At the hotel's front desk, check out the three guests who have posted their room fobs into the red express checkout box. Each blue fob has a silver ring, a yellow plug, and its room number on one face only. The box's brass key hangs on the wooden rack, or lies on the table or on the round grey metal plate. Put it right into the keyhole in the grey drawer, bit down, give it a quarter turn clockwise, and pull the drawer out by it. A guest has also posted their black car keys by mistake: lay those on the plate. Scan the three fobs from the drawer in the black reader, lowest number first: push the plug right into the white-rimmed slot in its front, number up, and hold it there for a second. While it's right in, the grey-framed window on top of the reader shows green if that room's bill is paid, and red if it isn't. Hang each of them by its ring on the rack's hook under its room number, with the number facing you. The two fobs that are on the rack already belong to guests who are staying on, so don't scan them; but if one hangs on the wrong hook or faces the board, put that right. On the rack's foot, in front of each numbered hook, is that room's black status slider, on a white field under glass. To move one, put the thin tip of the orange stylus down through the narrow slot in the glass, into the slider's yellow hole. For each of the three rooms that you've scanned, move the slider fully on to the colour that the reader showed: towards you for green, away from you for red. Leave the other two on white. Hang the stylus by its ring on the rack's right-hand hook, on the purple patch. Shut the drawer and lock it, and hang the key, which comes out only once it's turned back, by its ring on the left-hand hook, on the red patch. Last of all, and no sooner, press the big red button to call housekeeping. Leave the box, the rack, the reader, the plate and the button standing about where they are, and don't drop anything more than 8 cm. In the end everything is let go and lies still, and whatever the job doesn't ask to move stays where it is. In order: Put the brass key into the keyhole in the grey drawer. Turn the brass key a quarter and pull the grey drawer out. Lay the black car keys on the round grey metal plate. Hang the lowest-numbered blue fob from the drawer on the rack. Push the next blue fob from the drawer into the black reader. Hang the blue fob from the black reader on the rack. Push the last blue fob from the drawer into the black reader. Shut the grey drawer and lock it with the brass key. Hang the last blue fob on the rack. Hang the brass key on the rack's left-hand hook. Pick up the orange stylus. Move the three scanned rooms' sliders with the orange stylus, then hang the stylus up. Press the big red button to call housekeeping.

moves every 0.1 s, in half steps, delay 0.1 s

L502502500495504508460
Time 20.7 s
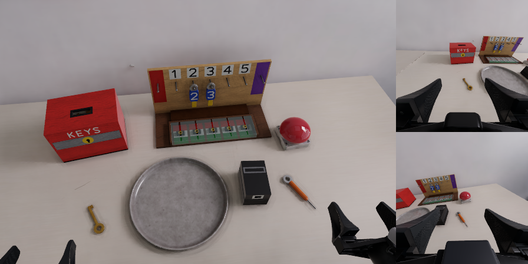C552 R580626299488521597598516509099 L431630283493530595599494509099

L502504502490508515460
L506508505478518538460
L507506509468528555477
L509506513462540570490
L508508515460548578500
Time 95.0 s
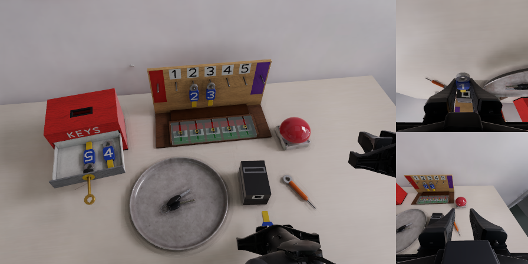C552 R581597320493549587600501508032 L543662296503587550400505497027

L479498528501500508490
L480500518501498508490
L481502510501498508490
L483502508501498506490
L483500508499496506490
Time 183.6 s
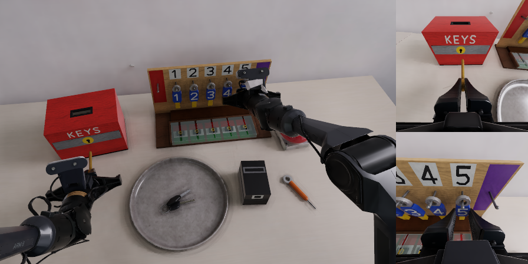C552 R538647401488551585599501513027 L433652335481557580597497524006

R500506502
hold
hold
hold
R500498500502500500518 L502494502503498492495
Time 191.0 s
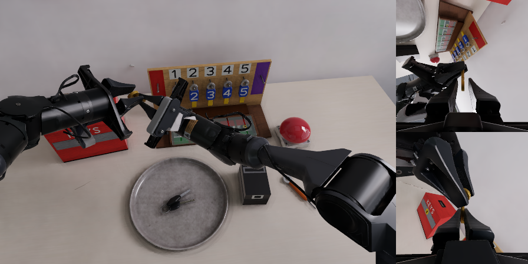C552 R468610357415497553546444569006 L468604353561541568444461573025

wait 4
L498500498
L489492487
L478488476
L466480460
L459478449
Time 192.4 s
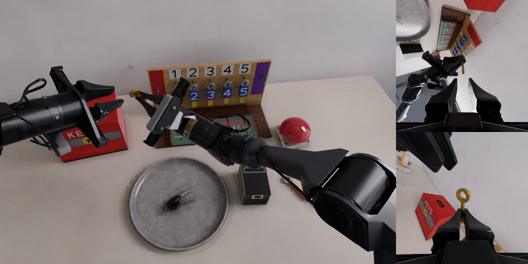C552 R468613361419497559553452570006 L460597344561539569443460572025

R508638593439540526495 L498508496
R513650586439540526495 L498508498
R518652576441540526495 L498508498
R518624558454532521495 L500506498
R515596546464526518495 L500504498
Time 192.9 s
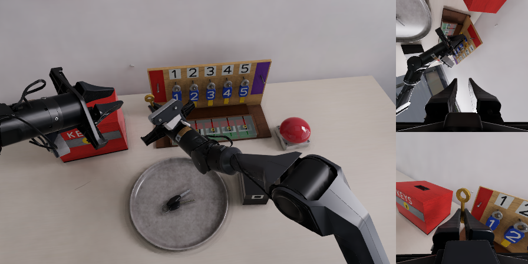C552 R472642377439514578577490563006 L460597343561540569444461573025

R510554539479514512495
R506526539489508507495
R505510533496502504495
R509506529
R510508521
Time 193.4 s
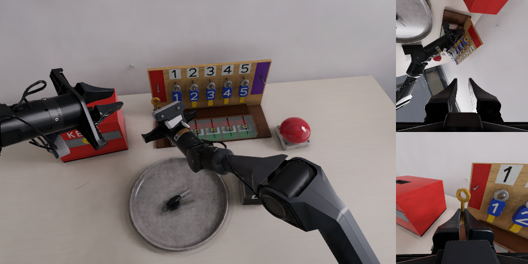C552 R472648383443518580581500558006 L460598343561541568444461573025

R505510513
R501510506
R500508504
R502508504
R502508504
R502506504
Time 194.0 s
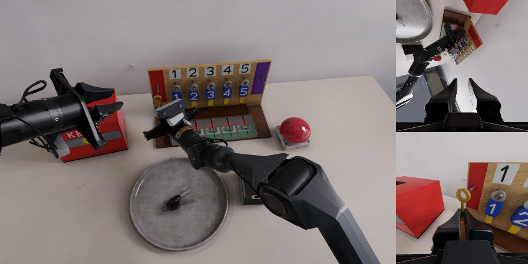C552 R473648384443518580581500558006 L460598343561541568444461573025

R502504504
R502502504
hold
hold
hold
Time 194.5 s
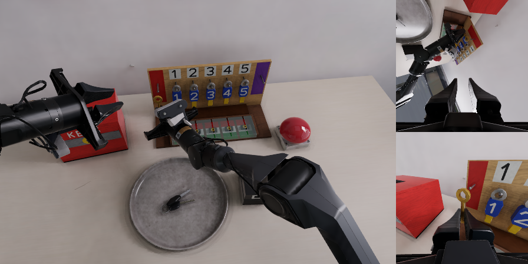C552 R473649384443518580581500558006 L460598343561541568444461573025

hold
R500496504
R499494510504498500495
R500492518506496501495
R500492522506496503495
R500494520
R500496516
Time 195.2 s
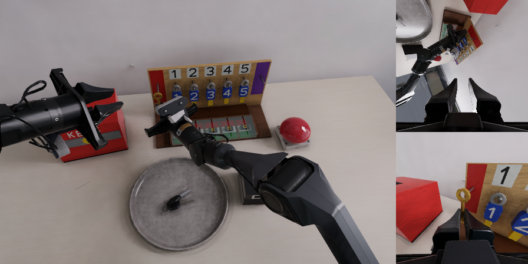C552 R473648388441515579580499560006 L460598343561541568444461573025

R499498508
hold
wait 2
R500500502
R500500504
R501500506
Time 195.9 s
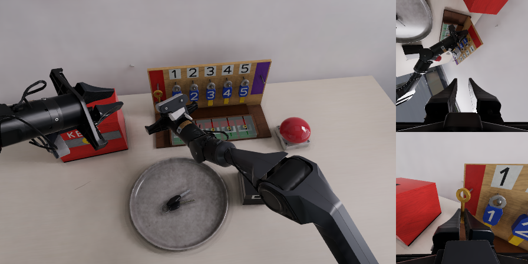C552 R472647389441515579580499560006 L460598343561541568444461573025

R501500510
R501500512498500498495
R501500512
R501500514
R500500516
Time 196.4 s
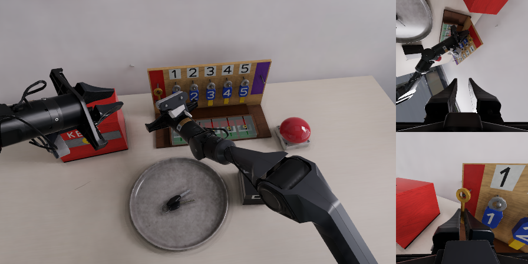C552 R472647391441516579580499560006 L460598343561541568444461573025

R501500514
R499504512
R499506514
R499504510
R499508506
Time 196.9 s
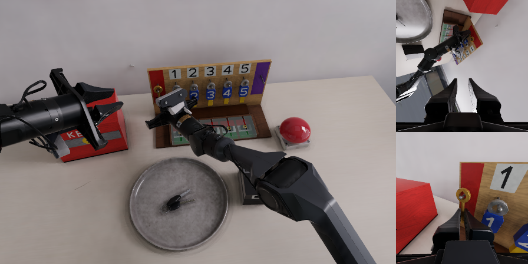C552 R472648394441516579580499560006 L460598343561541568444461573025

R500510504
R500506504
hold
hold
hold
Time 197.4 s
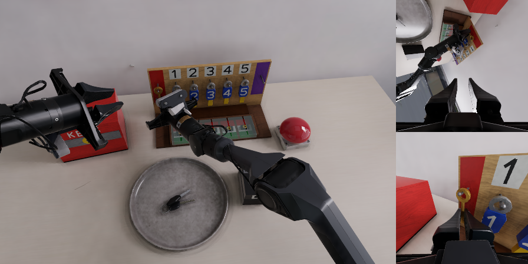C552 R472650395441517579580499560006 L460598343561541568444461573025

hold
hold
R500498500500500500518
R500498500500500500518
R500498500500500500512
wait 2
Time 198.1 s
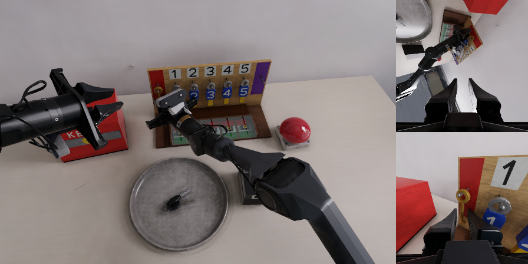C552 R472649395441516579580499560023 L460598343561541568444461573025

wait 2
R502500498
R502500496
R514498479
R526494464
R542474442503496494500
R552456427505492486500
R570436411505486468500
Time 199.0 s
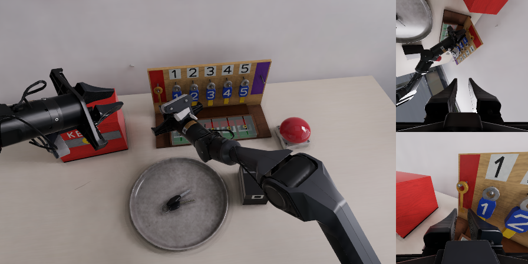C552 R479649386441522578579496561023 L460598343561541568444461573025

R585424402507480452500
R608444413502484444500
R626474427494490441500
R646522453479506448500
R662554475469518454500
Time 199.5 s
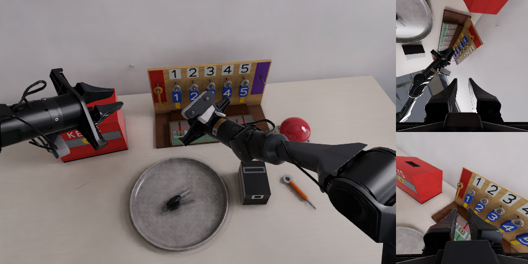C552 R501637370445542572568472568023 L460598343561541568444461573025

R667570477462524462500
R670572470457528467500
R666568451453528471500
R662564434451524473500
R652560413448522476500
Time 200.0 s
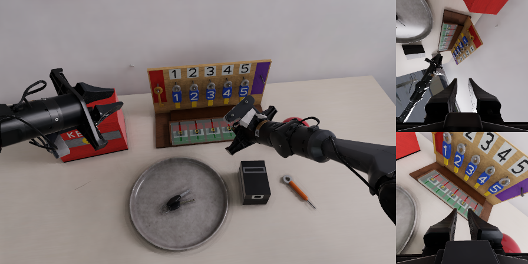C552 R537650364472573563574474563023 L460598343561541568444461573025

R643558398446522482500
R629552379443520486500
R621546366441518490500
R597536361442516494500
R581528364444514498500
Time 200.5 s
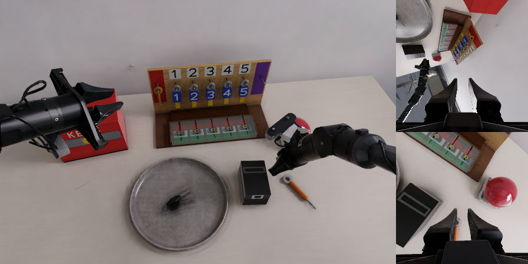C552 R565658341489594533581489558023 L460598343561541568444461573025

R551520393458508502500
R530512421470504503500
R511508455484502502500
R501506474492500501500
R497504486
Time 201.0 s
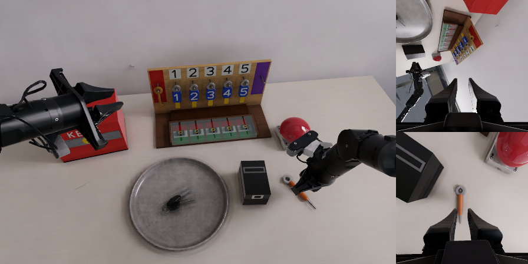C552 R572660328490598516584500555023 L460598343561541568444461573025

R497504488
R497504488
R497504488
R497504490
R497502494
R496500498
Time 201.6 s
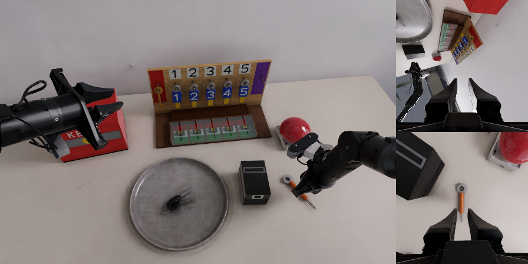C552 R572660326490598515584501555023 L460598343561541568444461573025

hold
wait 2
R500514502502500502505
R500528504502500502505
R495548510
R496564516
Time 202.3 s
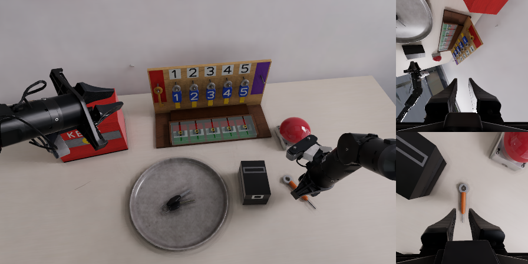C552 R572663326488598515583502555027 L460598343561541568444461573025

R496558516
R497544512
R499526508
R499516506
R500510504
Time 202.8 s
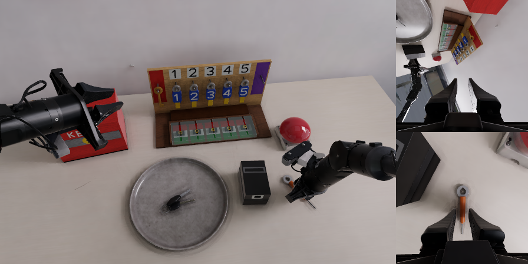C552 R571670328488598515584502555027 L460598343561541568444461573025

R500510504
R500510504
R500510504
R500506502
hold
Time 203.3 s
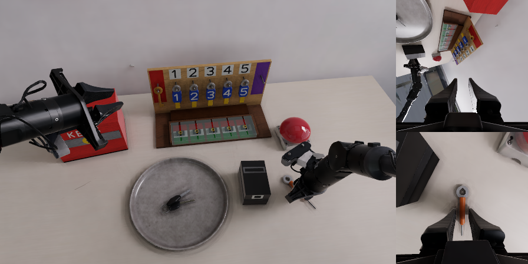C552 R572671328488598515584501555027 L460598343561541568444461573025

hold
hold
hold
R500500500500500502473 L505500494503504506500
R500500500502500502473 L509500489509508513500
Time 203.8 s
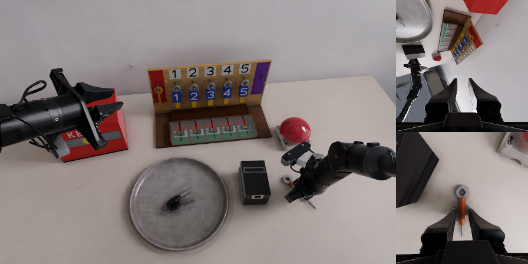C552 R571671328488598515584502555013 L460598343561541568444461573025

R500500500500500500487 L523496472523522531500
R502500500500500500490 L537494458537534548500
R502500500500502500490 L548492443550546562500
R502500500500500500490 L553492433557552568500
R500492500 L552494429563556571500
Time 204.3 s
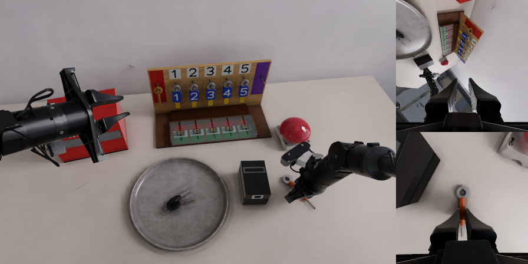C552 R571671328488598515583502555011 L467595335563543564478431569025

R500484500 L550496427565556571500
R500464498 L548500427565558569500
R500444498 L548504429565558569500
R492428503504498502490 L549512439565560567500
R481420506506494505490 L550516447568560565500
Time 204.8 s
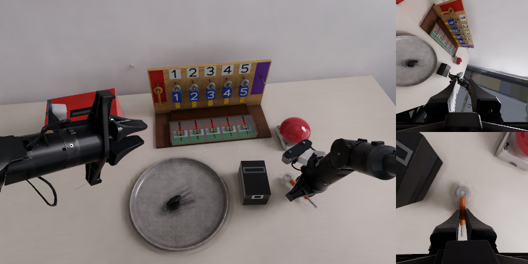C552 R571665327487598515583503555011 L479594319568548555540412527025

R447416509513480511490 L546518461564556559500
R412412511520470518490 L541516470561550553500
R379404505528458525490 L528512483544536539500
R361396502533452532490 L517506492531522527500
R354386491535448534490 L506502501519510514500
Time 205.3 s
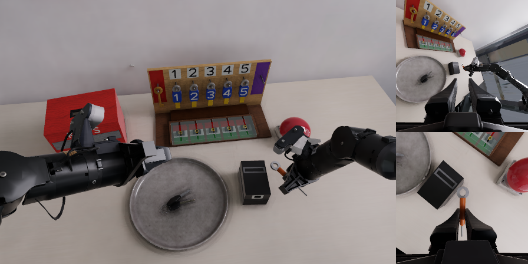C552 R554650329471593523570504571011 L488597311570553548567429480025

R353380483537446534490 L500498504511502507500
R358376469537448534490 L497498508508500503500
R361374459536448536490 L497498508
R364376452536450538490 L497498508
R365378448538450538490 L499498508
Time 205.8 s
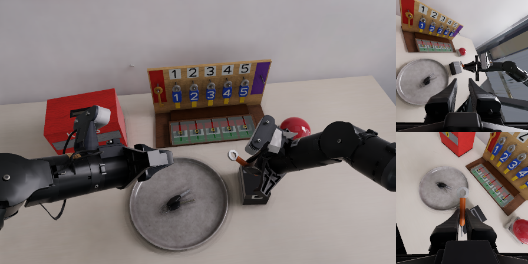C552 R525629323441576527540498592011 L488597311570553548569432475025

R376390451536456536490 L499496506
R390400458535464534490 L500498504
R423422472525476527490
R450440481518484520490
R473456489513492511490
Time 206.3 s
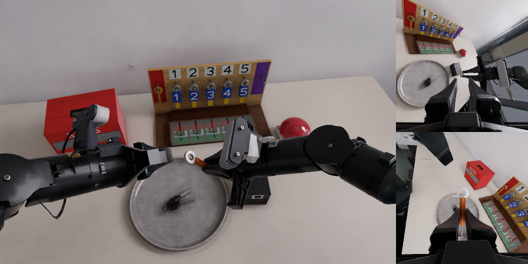C552 R505615314422558522518488598011 L488597312569552550569433475025

R486468497509496507490
R494472499508498505490
R496474500506498505490
R496474500506498505490
R496474500506498505490
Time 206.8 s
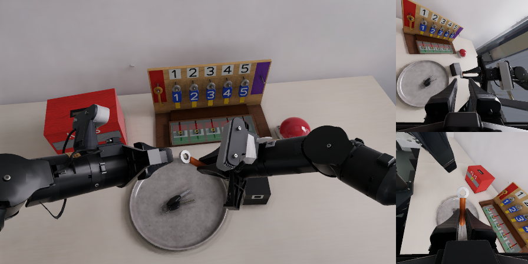C552 R504613314421557523518486597011 L488597311569552550569432475025

R496478500504498504490
R498486498
R498494496
R498500496
hold
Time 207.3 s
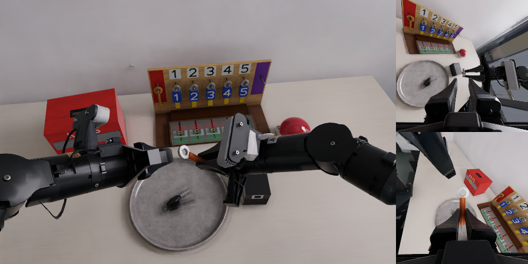C552 R503611315420555524518484597011 L488597311569552550569432475025

hold
L509504509498500498500
L520508518496500496500
L533518530496500496500
L544524539
L537520534
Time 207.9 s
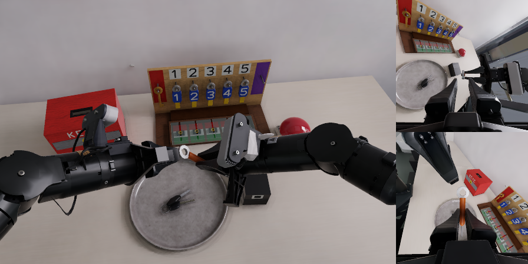C552 R503611315420555524518484597011 L493600314570552548568430476025

L527512527
L514504518
L507498511
L503498506
L501498506
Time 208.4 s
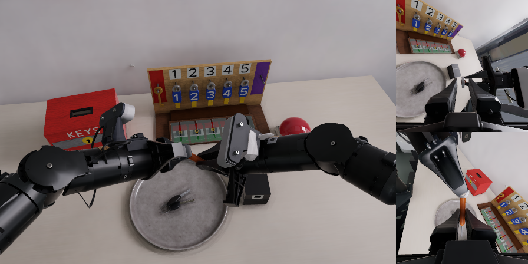C552 R503611315420555524518484597011 L496602317570552549568430476025

L501498506
L501498506
L502498504
hold
hold
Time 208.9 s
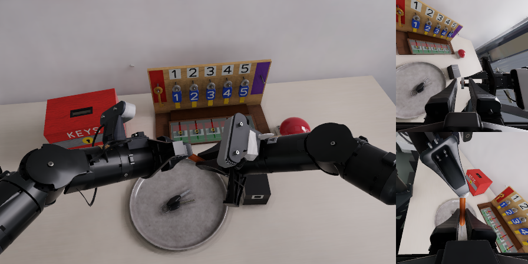C552 R503611315420555524518484597011 L496601318571551549568430476025

L500500502498500498475
L500500500498500498475
L500500500500502500489
L500500498500502500495
L502498498500502500495
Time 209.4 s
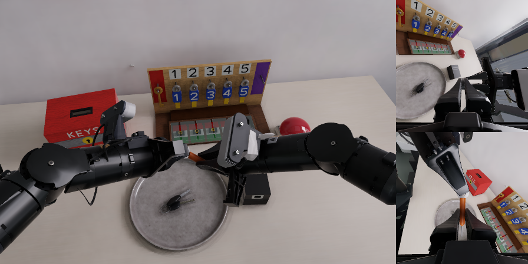C552 R503610315420554524518484597011 L496602318571551549568430476005

L502500498500502500495
hold
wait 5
R500500498500500500522
R500500500500500500522
R500500500500500500516
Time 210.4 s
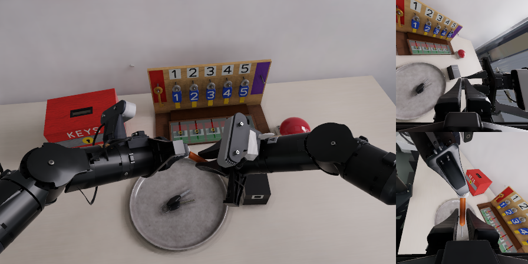C552 R503610315420554524518484597030 L496601318571551548567430475005

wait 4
R502500500
R504500500
R515492495
R527484491
R544470484
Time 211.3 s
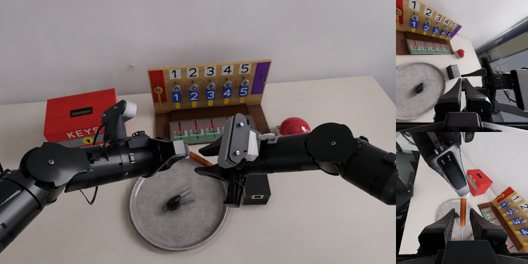C552 R504610314419554523517484597032 L497601318571551548567430475005

R558464482
R554468484 L498502500
R546478487 L498504502502502504495
R529490491 L493516511512508517495
R518496498 L490526519521514528495
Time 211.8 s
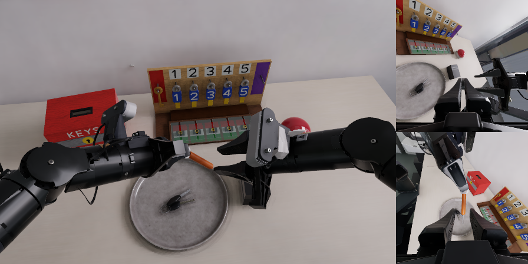C552 R513603310419554522516484597032 L496602318571552548568432474005

R514508499500508498500 L494542521531528546495
R516518502500512500500 L500550520538540556495
R509544507498518500500 L512558505536548556495
R503566512496524498500 L525562489531552553495
R484578514492520497500 L526548483520542538495
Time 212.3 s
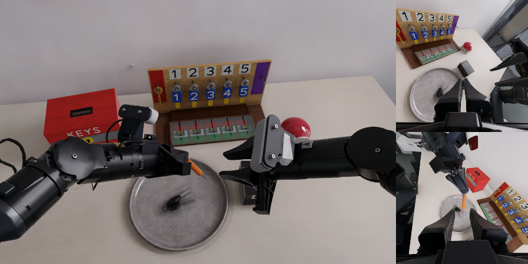C552 R514610310421556526523487596032 L497614320562566543575465444005

R472582515488516495500 L520530484513530526495
R474566515490512495500 L511512491509516513495
R481550512492508495500 L507502495505508507495
R491526509498506496500 L504498498
R497514508 L502496500
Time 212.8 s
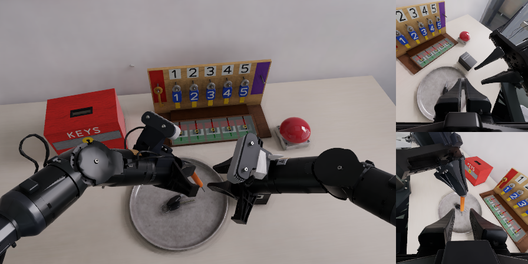C552 R509621311424559528529492595032 L500618317560570538571476433005

R501508506 L502496500
R503508506 L504496500
R504510504 L504494500
R504510504 L502496502
R504508504
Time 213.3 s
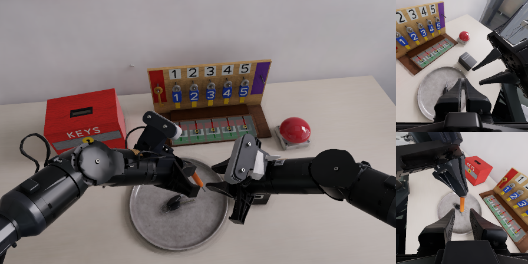C552 R509622312425559529529491595032 L500618317560570539570477433005

R502504502
hold
hold
hold
R494504503
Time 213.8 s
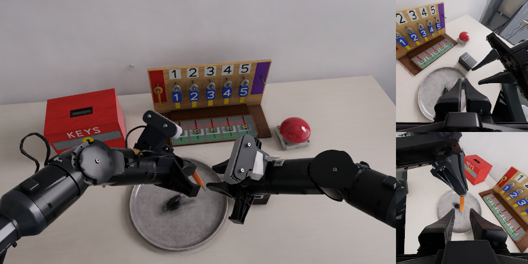C552 R510622312425560529530491595032 L500618317560570539570477433005

R487510505
R473518511498500500500
R460522516
R458520520
R460514520
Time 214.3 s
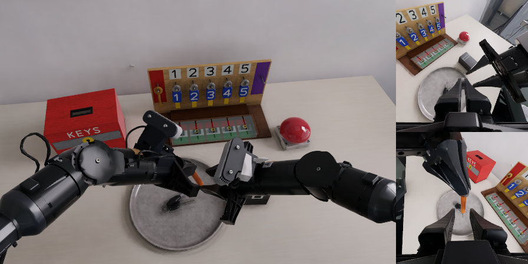C552 R505628313427562528530493595032 L500618317560570538570477433005

R470506517
R479498512
R487492509
R491490505
R493488505
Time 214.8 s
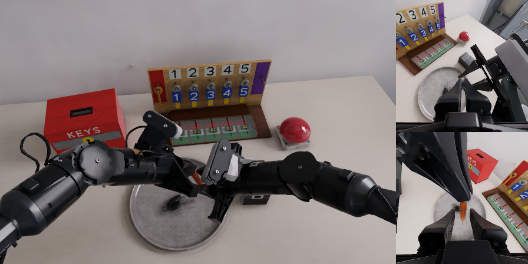C552 R501631315427562528530493595032 L500618317560570538570477432005

R494488503
R496488504
R496488504
R496490504
R498494502
R498496500
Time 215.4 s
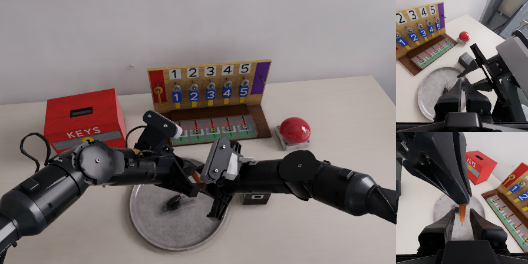C552 R501630316426561529530492595032 L500618317560570538570477432005

hold
R500498500500500500468
R500500500500500500468
R500500500500500500483
R500500500500500500489
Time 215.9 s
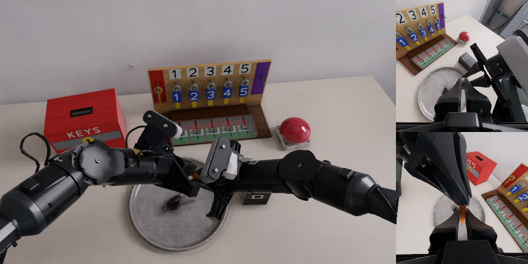C552 R501629315426561529530492595012 L500618317560570538570477432006

R500500500500500500489
R500500500500500500489
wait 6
L500500498500500500520
L500500500500500500520
L500500500500500500513
hold
hold
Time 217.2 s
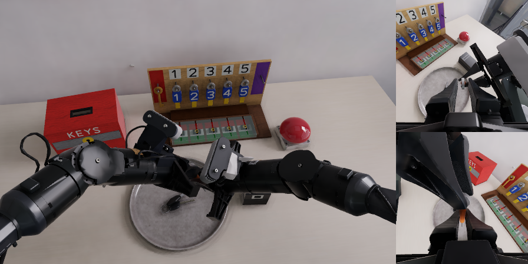C552 R501629315426561529530492595012 L500618317560570538570477432024

hold
L498498498
L496498498
L487484491
L476472483
L456456477
L440446476502494500500
R503504508498504500490 L413450487504480502500
R506506519498508498490 L389456500508468505500
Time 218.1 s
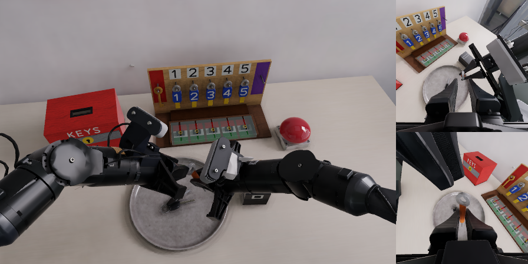C552 R501629315426561529530492595012 L492609314559570540571478433024

R518518554496526496490 L360466512511452507500
R529530586497540494490 L340474515513444509500
R550542622498558496490 L344476510513442509500
R563546645500570496490 L354476507515444508500
R576544657504578500490 L393480503514458505500
